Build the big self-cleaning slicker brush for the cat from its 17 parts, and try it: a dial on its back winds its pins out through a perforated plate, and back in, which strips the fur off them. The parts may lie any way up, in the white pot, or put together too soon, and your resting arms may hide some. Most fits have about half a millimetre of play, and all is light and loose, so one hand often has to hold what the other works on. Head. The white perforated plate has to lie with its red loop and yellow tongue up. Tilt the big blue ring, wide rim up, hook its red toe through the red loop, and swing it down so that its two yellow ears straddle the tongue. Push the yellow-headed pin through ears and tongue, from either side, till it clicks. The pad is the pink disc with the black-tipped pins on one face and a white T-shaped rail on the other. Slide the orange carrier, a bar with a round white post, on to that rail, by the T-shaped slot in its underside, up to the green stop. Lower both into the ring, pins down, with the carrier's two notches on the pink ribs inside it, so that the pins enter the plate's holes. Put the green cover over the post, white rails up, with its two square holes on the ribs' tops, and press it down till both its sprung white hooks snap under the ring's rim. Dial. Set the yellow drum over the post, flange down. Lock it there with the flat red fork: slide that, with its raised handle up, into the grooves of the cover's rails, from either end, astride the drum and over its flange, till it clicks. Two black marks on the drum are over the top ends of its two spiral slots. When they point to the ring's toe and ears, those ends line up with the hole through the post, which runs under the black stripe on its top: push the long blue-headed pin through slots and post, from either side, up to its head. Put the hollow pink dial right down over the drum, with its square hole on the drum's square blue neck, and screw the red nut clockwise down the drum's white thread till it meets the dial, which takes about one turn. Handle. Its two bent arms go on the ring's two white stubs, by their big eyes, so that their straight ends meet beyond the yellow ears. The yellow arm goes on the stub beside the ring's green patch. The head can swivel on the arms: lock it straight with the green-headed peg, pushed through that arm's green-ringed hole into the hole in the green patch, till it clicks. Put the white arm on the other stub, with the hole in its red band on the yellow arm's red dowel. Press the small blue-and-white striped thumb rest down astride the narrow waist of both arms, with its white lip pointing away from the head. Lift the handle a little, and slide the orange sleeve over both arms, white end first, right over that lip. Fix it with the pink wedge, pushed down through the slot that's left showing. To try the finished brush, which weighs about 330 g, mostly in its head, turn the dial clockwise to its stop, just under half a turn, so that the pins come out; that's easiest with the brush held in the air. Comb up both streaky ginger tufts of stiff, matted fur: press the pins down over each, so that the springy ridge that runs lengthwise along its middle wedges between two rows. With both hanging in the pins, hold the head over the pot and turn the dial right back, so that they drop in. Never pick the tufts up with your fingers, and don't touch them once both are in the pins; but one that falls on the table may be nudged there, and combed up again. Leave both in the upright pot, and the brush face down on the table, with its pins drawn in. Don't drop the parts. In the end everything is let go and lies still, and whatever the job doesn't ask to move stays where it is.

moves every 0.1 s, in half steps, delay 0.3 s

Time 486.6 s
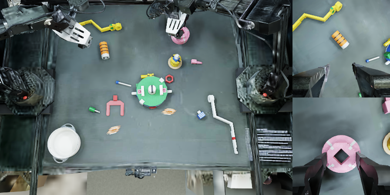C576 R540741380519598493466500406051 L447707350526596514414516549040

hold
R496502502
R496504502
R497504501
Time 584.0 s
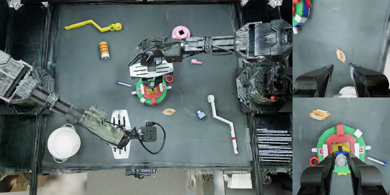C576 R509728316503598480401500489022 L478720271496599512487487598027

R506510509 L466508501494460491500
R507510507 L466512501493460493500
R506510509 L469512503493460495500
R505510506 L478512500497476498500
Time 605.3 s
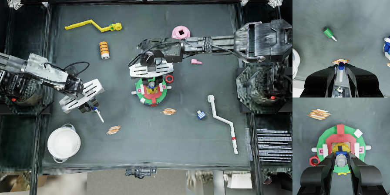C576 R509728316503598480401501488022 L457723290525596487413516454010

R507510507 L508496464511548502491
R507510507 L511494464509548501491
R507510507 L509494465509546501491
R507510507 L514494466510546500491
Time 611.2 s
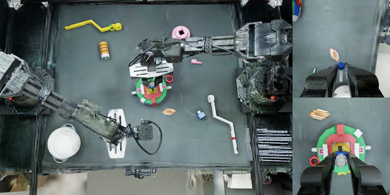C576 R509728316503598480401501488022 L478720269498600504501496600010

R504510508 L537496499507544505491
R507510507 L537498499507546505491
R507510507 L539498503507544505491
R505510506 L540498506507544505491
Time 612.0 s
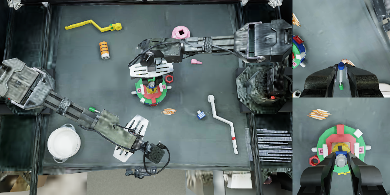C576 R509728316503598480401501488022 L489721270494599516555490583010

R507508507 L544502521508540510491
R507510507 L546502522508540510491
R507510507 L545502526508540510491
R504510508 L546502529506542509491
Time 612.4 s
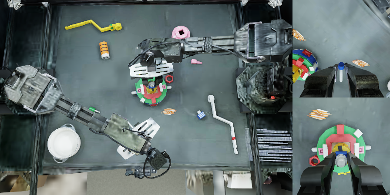C576 R509728316503598480401501488022 L496723273493597522576491564010

R507512507 L547504535506540509491
R507510507 L547508537508540510491
R504510508 L543512547507536507491
R507510507 L536508547505528506491
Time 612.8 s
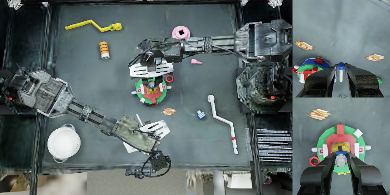C576 R509728316503598480401501488022 L502726277492595529591495541010

R507510505 L528502537503518502491
R505510506 L522504532502512501491
R508510506 L518502527500510500491
R505508506 L515502525500508500491
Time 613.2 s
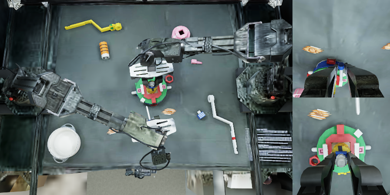C576 R509728316503598480401501488022 L508729285491593535597500524010

R505510506 L510500517
R507510507 L507502517
R506510509 L504504515
R505510506 L504502515501504498491
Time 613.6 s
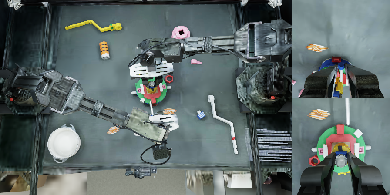C576 R509728316503598480401501488022 L510730288493593535598500520010

R507510507 L503502517
R507510507 L504498515
R505510506 L504496515498504499491
R507512507 L505492513
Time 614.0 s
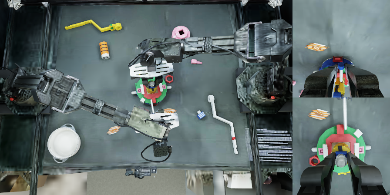C576 R509728316503598480401501488022 L510732290493593536598500519010

R505508506 L503488509
R507510507 L502486504
R505510506 L502484504
R507510507 L503484502
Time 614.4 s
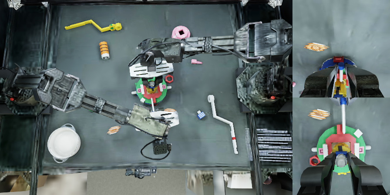C576 R509728316503598480401501488022 L511733292492593536598501518010

R507510507 L503484502
R507510507 L503484502
R505510506 L503484502
R507510507 L504482501
R505508506 L504484501
R505510506 L503484502
R507510507 L504484501
R504510508 L503484502
R507510507 L503484502
R505508506 L503484502
R505510506 L504484501
R505510506 L504484501
R507510507 L503484502
R505510506 L503484502
R507508507 L503484502
R505510506 L503484502
R507510507 L503484502
R505508506 L503484502
R505508506 L503484502
R505508506 L503484502
R505510506 L503484502
R505510506 L507482507502500497491
R504510508 L508480513
R507510507 L511478512
R505510506 L513484514502500494491
R505510506 L511486515
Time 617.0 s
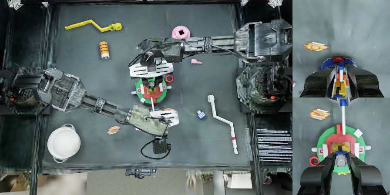C576 R509728316503598480401501488022 L511733293492593537598501518010

R507508507 L509486511
R505510506 L505488513
R505510506 L503488517
R505508506 L502486511
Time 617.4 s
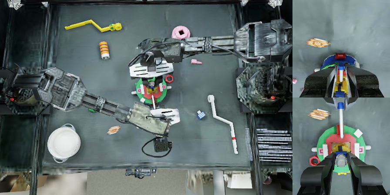C576 R509728316503598480401501488022 L512733295493592538598500518010

R507508507 L503482507
R505510506 L504480505
R505508506 L503480502
R507510507 L503480502
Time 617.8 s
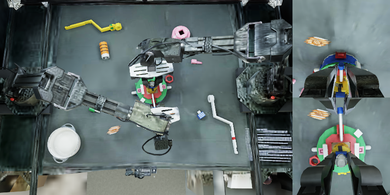C576 R509728316503598480401501488022 L512734296493592538598500518010

R507510507 L503480502
R507510507 L503478502
R505510506 L503478502
R505510506 L505476503
R507508507 L503482502
R505510506 L503486502
R505510506 L503488502
R505510506 L502490501
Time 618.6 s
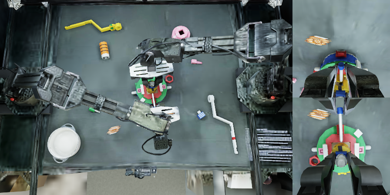C576 R509728316503598480401501488022 L512732296494592538598499518010

R505510506 L502490501
R507510507 L503490502
R507510507 L503490502
R507508507 L502490501
R507510507 L503490499
R505510506 L503490502
R505510506 L502492501
R507508507 L502490501
R505510506 L503490499
R505510506 L504490501
R507510507 L503490502
R507510507 L502492501
R505510506 L502490501
R507510505 L501492506
R507510507 L502490511500498500491
R505510506 L503490514
R505508506 L504490515498496499491
R505510506 L504490512
R505510506 L503490509498496499491
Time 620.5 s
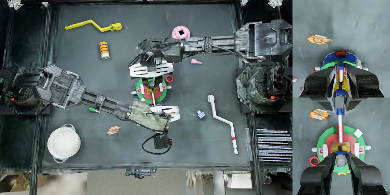C576 R509728316503598480401501488022 L512732298493592538598500518010

R505510506 L502490508
R507508507 L502490511
R507510507 L503492509
R505510506 L504492515498496499491
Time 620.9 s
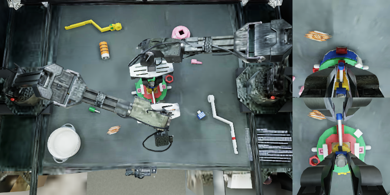C576 R509728316503598480401501488022 L512732299492592538598500519010

R507510507 L501492513
R505508506 L502492508
R507510507 L502490504
R507510507 L502492504
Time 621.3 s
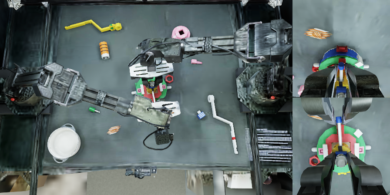C576 R509728316503598480401501488022 L512732301492592538598500521010

R504510508 L501492506
R507510507 L502492504
R507510507 L502494504
R505510506 L501492506
R507510505 L501494506
R505510506 L502492504
R505510506 L502490504
R505508506 L501494506
R507508507 L502492504
R505510506 L502490504
R505510506 L502490504
R505510506 L501492506
R505510506 L502492504
R507508507 L501492506
R507510507 L502490504
R505510506 L502492504
R505510506 L501492506
R505508506 L502492504
R505510506 L501492506
R505510506 L501492506
R507510507 L501492506
R505510506 L501490503
R507510507 L501492506
R505510506 L501494503
R507510507 L502494501
R505510506 L502492501
R505508506 L500492500
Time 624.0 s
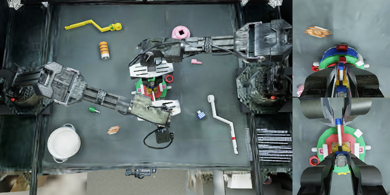C576 R509728316503598480401501488022 L512732302491592538598500521010

R507510507 L501492503
R507510505 L498494506501502498491
R507510507 L497494508
R505510506 L499494509502504497491
R505510506 L498494511
R505510506 L498494513
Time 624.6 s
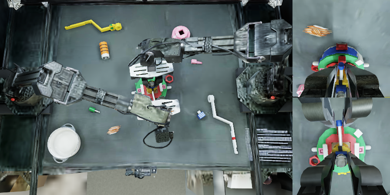C576 R509728316503598480401501488022 L511732302492592538598500521010

R505510506 L499492516
R505510506 L500494517
R505508506 L499494516
R507510507 L497494518
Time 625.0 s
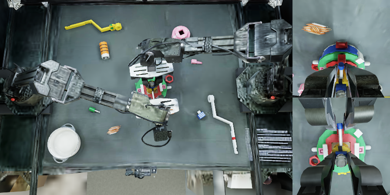C576 R509728316503598480401501488022 L511732304493592539598500519010

R507510507 L499494516
R507508507 L499494516
R505510506 L500494510
R505510506 L500494510
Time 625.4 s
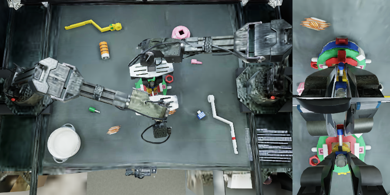C576 R509728316503598480401501488022 L510732307493592539598500519010

R507510507 L499494512
R507510507 L500494510
R505508506 L500494507
R505508506 L501494503
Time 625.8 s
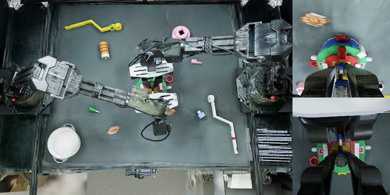C576 R509728316503598480401501488022 L510732309493592539598500519010

R507510507 L502494501
R505510506 L501494498
R507510505 L502494501
R505510506 L500494500
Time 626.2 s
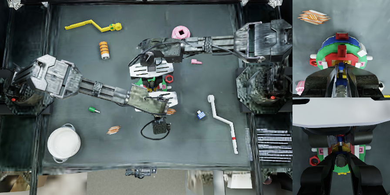C576 R509728316503598480401501488022 L510732310493592539598500519010

R507510507 L502494501
R505510506 L503494499
R505510506 L501494498
R507510507 L501494498
R506510509 L503494499
R505508506 L502494501
R505508506 L501494498
R507510507 L501494498
R505510506 L502494501
R505508506 L502494501
R505510506 L503494499
R505510506 L500494500
R507510507 L500494500
R505510506 L501494498
R507510507 L501496498
R505508506 L500494500
R505510506 L501494498
R505510506 L502496501
R505508506 L500496500
R505510506 L501494503
R505508506 L500496507
R507510507 L500494514
R505510506 L500494514
R505510506 L501492516
R505508506 L501492520
R504510508 L503492524503498499491
R505510506 L502492528
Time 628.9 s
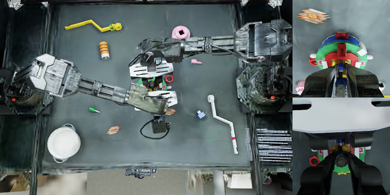C576 R509728316503598481401501488022 L510732310493592539598499519010

R505510506 L502492528504496498491
R505510506 L503490534506496499491
R507510507 L504490537507496497491
R507510505 L504490537507496497491
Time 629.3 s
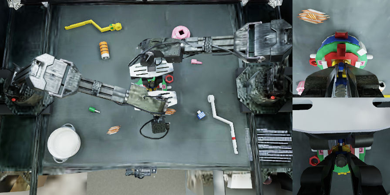C576 R509728316503598481401501488022 L510732310493592539598500518010

R507510505 L503490534506494499491
R504510501 L503490531504494498491
R507510500 L504488532504494498491
R507508500 L506490531504494498491
R507510500 L507488529504496498491
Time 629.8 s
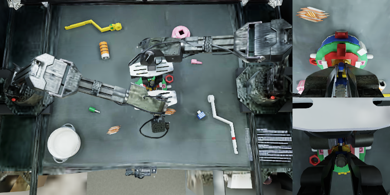C576 R509727317503598481401500488022 L510732311493591540598499518010

R507510500 L504490532504494498491
R506510502 L504488529504494498491
R507510500 L504488529504494498491
R506510499 L506490531504494498491
R507508497 L504490529504494498491
R506510499 L506488531504494498491
R507508500 L504490529504494498491
R506510499 L504492529504496498491
R506510499 L507488529504496498491
R507508500 L505490528504496498491
R507510500 L505490528504496498491
R507508497 L506490531504494498491
R507510497 L505490528504494498491
R506510499 L505490528504494498491
R507508497 L504492529504496498491
R508510498 L507490529504496498491
R507510497 L505490528504494498491
R507510497 L504490529504494498491
R507510497 L503490524502496497491
R507510500 L505492518
R507510497 L503492517
R507510497 L503492514501498498491
R507508497 L502492511
R507510500 L500492510
R507510497 L502492504
R507510497 L502492504499500497491
R507510497 L502494504
R507510497 L501494503
R507508497 L501494503
R507510497 L501492506
R507510497 L499494504
R507510497 L501494506
R507510497 L501492503
R507510497 L501494503
R507510497 L502492504
R507508497 L502492504
R507510497 L502492504
R506508499 L502494504
R507508497 L502494501
R507508497 L502492504
R508510498 L503494502
R507510497 L502492504
R507510497 L501492503
R507510497 L502492504
R507508497 L501492503
R508510498 L502494504
R507510497 L501496503
R507510497 L501492506
R507508497 L502492504
R507508497 L501492503
R507508497 L501494506
R507508497 L503494502501498498514
R507508497 L501494506500498500509
R507510500 L501492503501498498506
R507508497 L504494498
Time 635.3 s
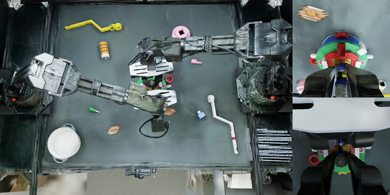C576 R509728317503598481401500488022 L510732311494592540598499517011

R507508497 L503496499
R508510498 L503498499
R508510498 L503496499
R506510499 L504498498
R508510498 L506496492
R507510497 L506498485
R507508497 L505500479
R507508497 L506500477
R507510497 L508502474
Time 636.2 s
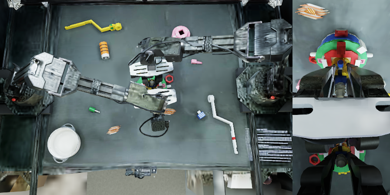C576 R509728317503598481401500488022 L509731312493592540598499518018

R507508497 L507506476
R506510499 L505510475
R507510497 L505512472
R507508497 L504516473
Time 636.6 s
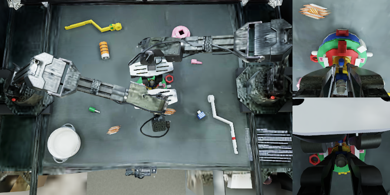C576 R509728317503598481401500488022 L510730311494592540598498519018

R507508497 L503518475
R507512500 L502518480
R507508497 L503514482
R507510497 L501516484
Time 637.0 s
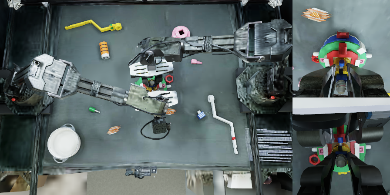C576 R509728317503598481401500488022 L510729309494592540598498519018

R507508497 L503516482
R507510497 L501516484
R507510497 L501516484
R507508497 L501516484
R507508497 L501516484
R506508499 L501516484
R507508497 L503516485
R506510499 L501516484
R507508497 L503516482
R507508497 L501518484
R507508497 L501518484
R507508497 L501516484
R507508497 L501516484
R507510497 L502512487
R507508497 L501506491
R507508497 L501504496
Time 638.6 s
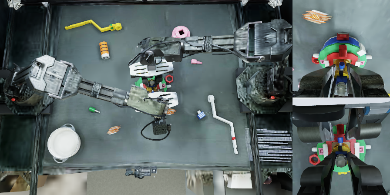C576 R509728317503598481401500488022 L510731308494591540598498519018

R506508499
R507508497
R507510497
R506510499
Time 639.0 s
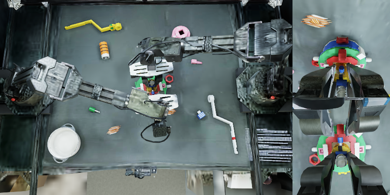C576 R509728317503598481401500488022 L511732307494591540598499519018

R507510497
R507508497
R507510497 L500500500500500500482
R507508497 L498504499499500502482
R507508497 L500504500500500500494
R507510497 L500506500
R507508497 L500506500
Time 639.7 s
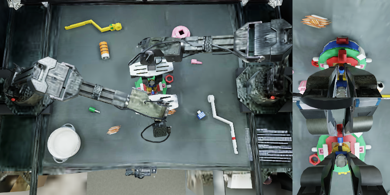C576 R509728317503598481401500488022 L511732307494592540598499519000

R507508497 L498504499
R506508499
R507510497
R507508497 L498504499
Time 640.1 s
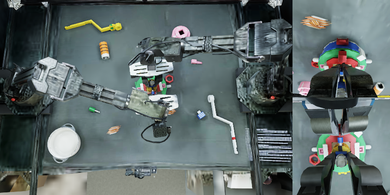C576 R509728317503598481401500488022 L511732307494591540598499518000

R507508497
R508510498
R507508497
R506508499
R507510497
R506508499
R507508497
R507510497
R507508497
R507510497 L498500506
R507508497 L499500509
R507508497 L496502512
R507510497 L498498513
R506510499 L496496517
R506510499 L499492519
R507508497 L500490522
R506508499 L500486522503498499500
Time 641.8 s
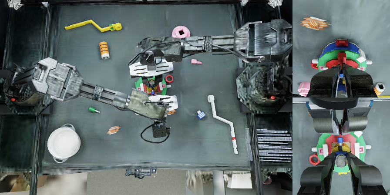C576 R509728317503598481401500488022 L510733307494591540598499518000

R506508499 L500486522
R507508497 L502486518
R507508497 L504486519
R506508499 L502486518
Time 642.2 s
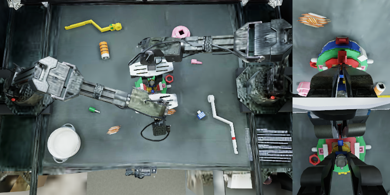C576 R509728317503598481401500488022 L510734309493591541598499518000

R506508499 L502486518
R507510497 L502486518
R507510497 L502486518
R507508497 L503486517
R507508497 L502486518
R507508497 L502486518
R507510497 L502486518
R507508497 L502486518
R506510499 L502488518
R506508499 L502486518
R507508497 L503488517
R507510500 L501486516
R506508499 L503488517
R507508497 L503488517
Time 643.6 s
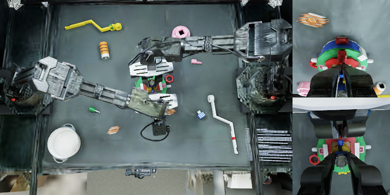C576 R509728317503598481401500488022 L510734309493591541598499518000

R507508497 L503488517
R507508497 L503486517
R507510497 L502486518
R507508497 L503488517
R504506498 L505484503
R501504498498500499490 L505480489
R501504498 L506478480
R501504498 L509482472
R499500497500500500490 L507490461
L505498465
L504506459
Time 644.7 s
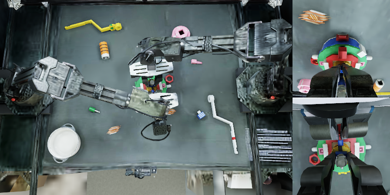C576 R509728318503598481401500488022 L511730309493591542598499520000

L502508458
L502508458497504501500
L501508460
L501508460
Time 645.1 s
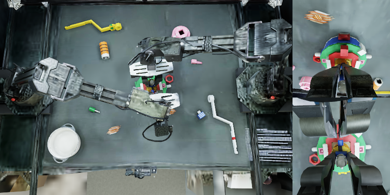C576 R509728318503598481401501488022 L511728307493590542598498520000

L501508460
L500510461
L499510466
L500512471
